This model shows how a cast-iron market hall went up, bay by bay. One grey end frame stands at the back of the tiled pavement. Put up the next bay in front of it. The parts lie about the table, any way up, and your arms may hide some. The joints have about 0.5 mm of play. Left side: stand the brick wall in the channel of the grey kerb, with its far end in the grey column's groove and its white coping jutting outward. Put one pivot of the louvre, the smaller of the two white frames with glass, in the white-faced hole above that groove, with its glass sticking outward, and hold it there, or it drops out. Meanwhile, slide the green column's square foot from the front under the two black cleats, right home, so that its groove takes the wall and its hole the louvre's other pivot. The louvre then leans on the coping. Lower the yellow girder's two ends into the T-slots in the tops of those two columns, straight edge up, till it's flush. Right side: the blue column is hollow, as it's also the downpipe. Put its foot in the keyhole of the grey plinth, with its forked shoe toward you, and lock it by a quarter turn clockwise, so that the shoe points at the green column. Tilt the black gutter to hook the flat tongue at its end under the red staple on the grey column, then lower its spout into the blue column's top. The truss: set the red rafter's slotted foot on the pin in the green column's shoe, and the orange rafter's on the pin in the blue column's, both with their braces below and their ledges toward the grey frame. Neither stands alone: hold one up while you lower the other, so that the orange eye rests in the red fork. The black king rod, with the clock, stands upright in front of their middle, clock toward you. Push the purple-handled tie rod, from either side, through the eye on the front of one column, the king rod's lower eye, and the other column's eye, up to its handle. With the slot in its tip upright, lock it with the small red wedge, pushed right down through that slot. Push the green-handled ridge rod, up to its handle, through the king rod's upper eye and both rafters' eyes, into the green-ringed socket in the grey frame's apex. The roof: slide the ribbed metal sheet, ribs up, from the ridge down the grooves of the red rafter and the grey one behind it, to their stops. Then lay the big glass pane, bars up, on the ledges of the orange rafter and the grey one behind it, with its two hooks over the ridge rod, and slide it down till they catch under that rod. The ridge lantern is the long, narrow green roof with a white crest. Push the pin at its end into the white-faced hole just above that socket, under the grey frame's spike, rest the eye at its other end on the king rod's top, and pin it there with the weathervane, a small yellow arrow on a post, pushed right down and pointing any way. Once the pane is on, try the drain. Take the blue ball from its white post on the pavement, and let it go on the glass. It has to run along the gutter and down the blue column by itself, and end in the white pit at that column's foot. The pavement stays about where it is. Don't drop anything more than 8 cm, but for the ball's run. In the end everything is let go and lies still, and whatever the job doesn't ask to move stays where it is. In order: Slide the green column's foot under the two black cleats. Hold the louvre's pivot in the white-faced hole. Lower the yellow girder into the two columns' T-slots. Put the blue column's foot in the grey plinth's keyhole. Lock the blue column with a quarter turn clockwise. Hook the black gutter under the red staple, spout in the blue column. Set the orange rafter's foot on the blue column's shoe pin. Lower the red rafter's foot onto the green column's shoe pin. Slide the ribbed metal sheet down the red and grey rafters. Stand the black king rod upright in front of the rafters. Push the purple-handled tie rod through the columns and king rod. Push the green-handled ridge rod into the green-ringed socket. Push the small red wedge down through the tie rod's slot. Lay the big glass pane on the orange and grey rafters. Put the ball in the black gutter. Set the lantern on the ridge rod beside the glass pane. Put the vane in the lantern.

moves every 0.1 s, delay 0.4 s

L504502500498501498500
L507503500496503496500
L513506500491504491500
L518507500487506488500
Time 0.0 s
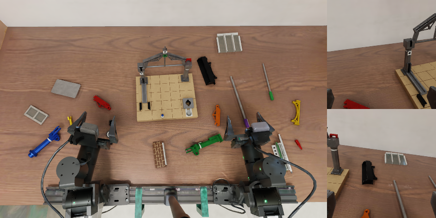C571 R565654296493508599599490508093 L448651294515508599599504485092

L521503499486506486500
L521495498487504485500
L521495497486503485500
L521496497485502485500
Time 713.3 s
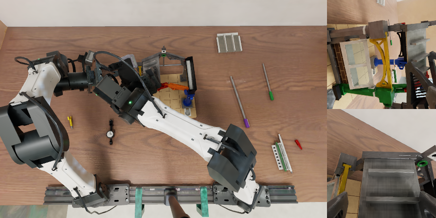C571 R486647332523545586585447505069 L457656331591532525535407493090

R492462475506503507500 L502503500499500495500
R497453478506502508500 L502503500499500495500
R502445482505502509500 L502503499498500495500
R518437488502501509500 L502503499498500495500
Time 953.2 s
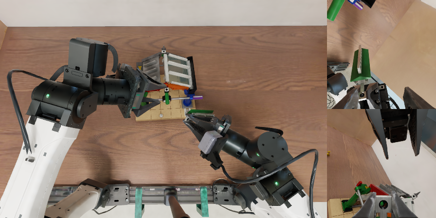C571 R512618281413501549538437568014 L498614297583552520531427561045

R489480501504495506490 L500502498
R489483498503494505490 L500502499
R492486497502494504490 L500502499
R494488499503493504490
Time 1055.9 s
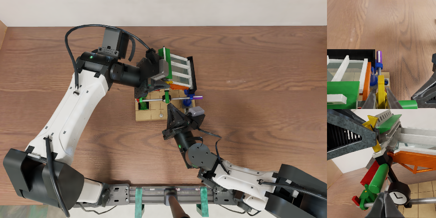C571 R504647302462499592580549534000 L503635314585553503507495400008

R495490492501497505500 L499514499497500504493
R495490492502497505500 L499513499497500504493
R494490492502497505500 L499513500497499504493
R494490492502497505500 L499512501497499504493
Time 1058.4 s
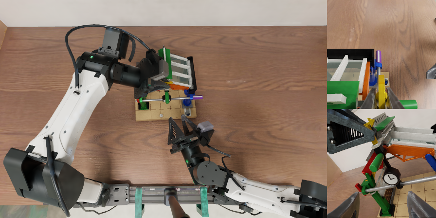C571 R510647292464499593581549532046 L503637314584554502507494400020

R495496490501496503500 L496497499
R495496490501496502500 L492494498
R495496491501496503500 L485488499
R495495491501496503500 L479483500
R495496491501496503500 L476476503504499498500
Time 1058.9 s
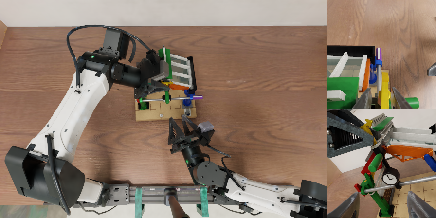C571 R510647292464499593581549532046 L503637314584554502506494400020

R495496491501496503500 L479467506508501496500
R495496491501496503500 L483464505509502495500
R495496491501496503528 L487466505509502494540
R495496491501496503528 L491470504509502494540
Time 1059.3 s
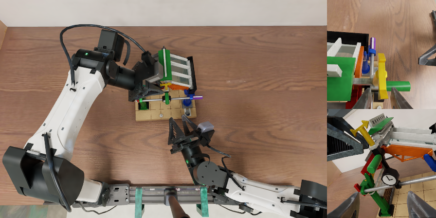C571 R510647292464499593581549532046 L496638311581558499509486401020

R496495493501497503513 L493471504509502493525
R497495495501498502500 L495472503508502493506
R498497497 L496473503507502493500
R499498498 L499474503507502493500
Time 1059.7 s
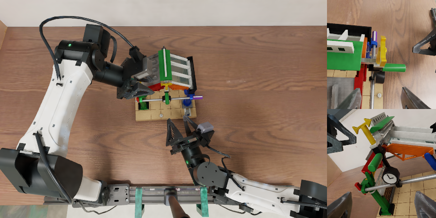C571 R509647290462499593580549533073 L490633312580559500509487401059

R499498498501499501519 L499474503507501493528
R499499499501499500519 L498473503507501493528
R499499499500499500509 L498474503506501493514
R498500499 L500476503506501492500
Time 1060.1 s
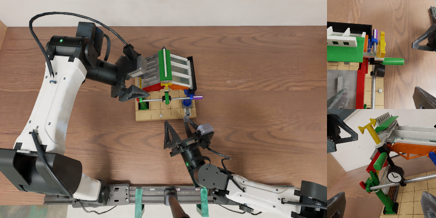C571 R509646290461498592579550534073 L487631312580560499508488401064

R498500499 L503478503506501492500
R498500499 L504478502506500492500
R498500499 L504478502506500492500
R498500499 L504478501505500493500
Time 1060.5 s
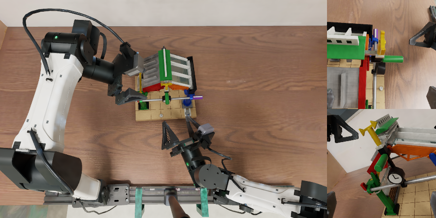C571 R509646290461497592579551535092 L485630312580560499507489401092

R498500499 L504478501505500493500
R498500499 L504478501505500492500
L504478501505500492500
R498500499 L504478501505500493500
R498500499 L504478501505500493500
L504478501505500493500
L504478501505500493500
L504478501505500493500
L503480501504500493500
L503484500503500495500
L502489499503500496500
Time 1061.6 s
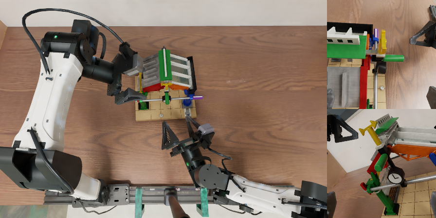C571 R509646290461497592579551535092 L486630312580559500507490401092

L501492498502500498500
L501493498
L501494498
L501494498
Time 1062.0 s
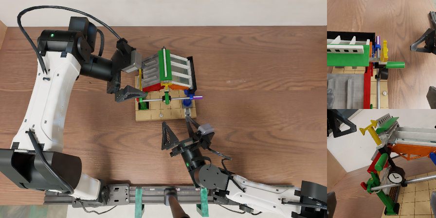C571 R509646289461497592579551535092 L486626313583556501507492401092

L501494498
L501494498
L501494498
L501494498
L500494498
L500495498
L500496499
L500498499
L500498499
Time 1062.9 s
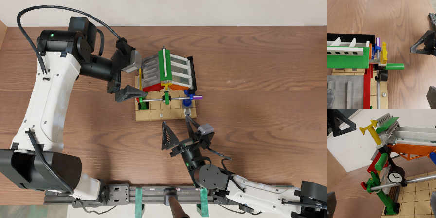C571 R509646289461497592579551535092 L486626313583555501507492401092

L500498499
hold
hold
hold
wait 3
